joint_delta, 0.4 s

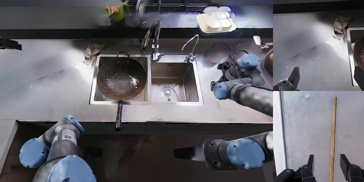R joints -78 -92 -138 -40 89 10, 383 -505 242, 0 -1 -100, 2 -100 1, 45. L joints -46 -53 -110 -84 70 40, 375 503 656, 51 2 -86, -2 -100 -3, 87. Camera 1 3 1085, 40 1 -92, 0 -100 -1

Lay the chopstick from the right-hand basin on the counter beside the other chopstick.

R711475626380415576501
